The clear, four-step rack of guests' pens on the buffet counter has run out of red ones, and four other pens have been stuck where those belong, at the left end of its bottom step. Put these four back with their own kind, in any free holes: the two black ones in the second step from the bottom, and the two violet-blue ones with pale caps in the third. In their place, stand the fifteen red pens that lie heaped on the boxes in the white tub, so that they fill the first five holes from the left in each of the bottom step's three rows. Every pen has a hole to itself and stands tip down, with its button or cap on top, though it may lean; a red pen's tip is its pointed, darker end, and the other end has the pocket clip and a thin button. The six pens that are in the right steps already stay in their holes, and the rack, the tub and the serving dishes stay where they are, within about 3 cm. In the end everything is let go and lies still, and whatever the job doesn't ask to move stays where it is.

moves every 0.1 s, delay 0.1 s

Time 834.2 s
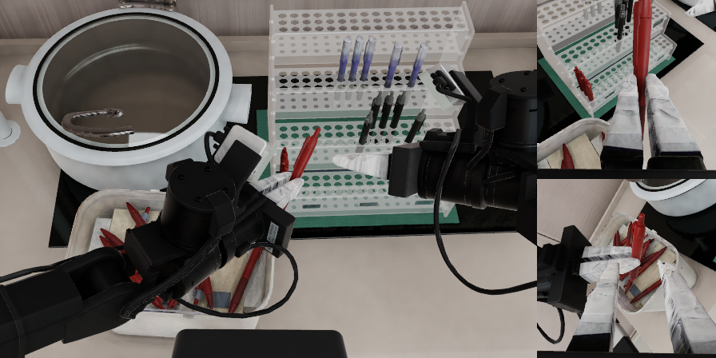C559 R526632332417537541555566552034 L514643332563536569576490435008

L502499497
L502499497
L502499498
hold
hold
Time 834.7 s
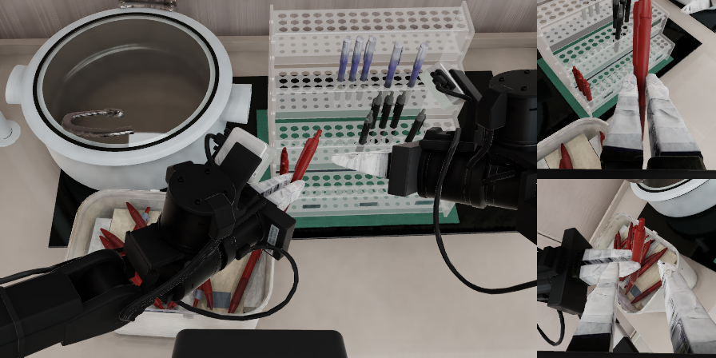C559 R526631332416537541554566552034 L514643331564536568575490435008

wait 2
R491504505500500500492
R483508511501501500492
R479510513501501501495
R480509512
R487507507500500500492
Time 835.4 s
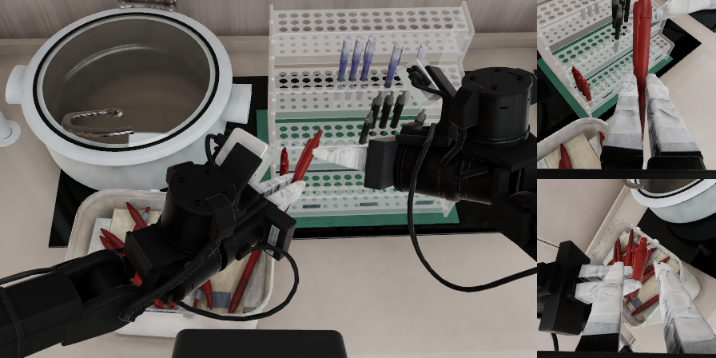C559 R520633336416536542554566552027 L514643331564536568575490435008

R493504504500500500492
R498500502501500500477
R499497501502500501481
R501498501501501500492
R501498501501500500493
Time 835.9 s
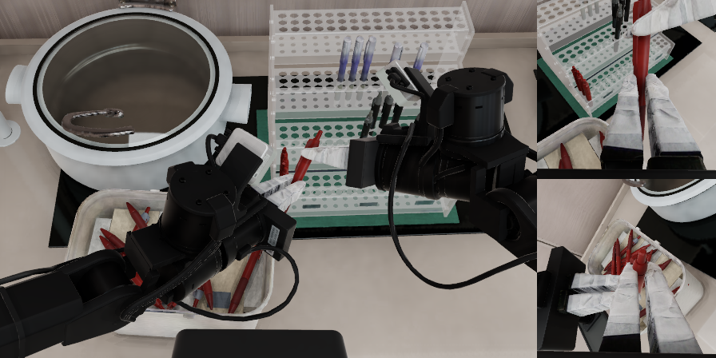C559 R517636337416537541554567551008 L514643331564536568575490435008

R501498502501501500493
R501498501 L500500500499500500515
R501498501 L500500500499500500515
L500501500500500500512
hold
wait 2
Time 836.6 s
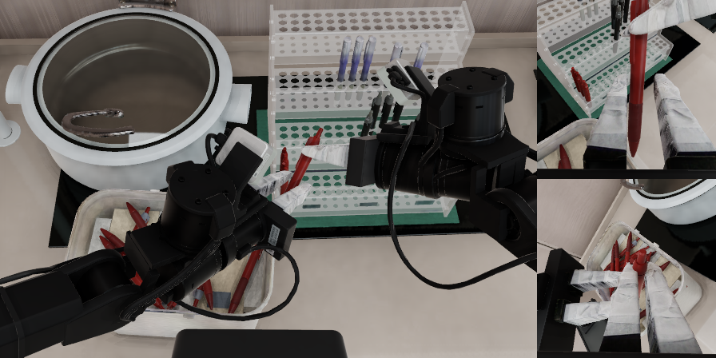C559 R517636338417536542555566551008 L514642331564536568575490435022

hold
L492497492499500501500
L484493483
R503507508507499497493 L479503481488498505524
R506514517514498493493 L478514484478496510524
R511527530521498487493 L482522492474494513513
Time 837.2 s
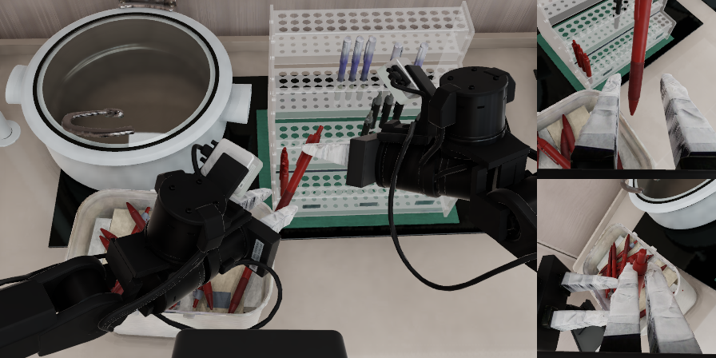C559 R518635339417535543555561557008 L508646325560549564577487437038

R513536539525498483493 L486530497473492514500
R513543544525498481493 L489538501473490516500
R513543543525497481493 L490541502474489517500
R504543537518498486493 L495535504480492514500
R495544531511499490493 L498529505486494510500
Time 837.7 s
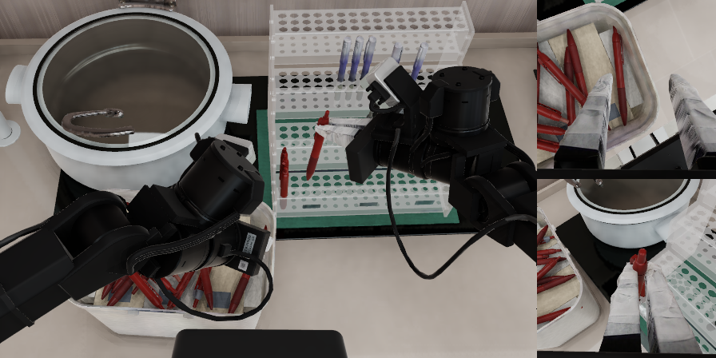C559 R524650357425536555562511577008 L500657321537583542588483456045

R489539521505499494493 L500519505492496506500
R486533513 L501511504497498503500
R490518505 L501505503
R495507501 L499503502
L499501502
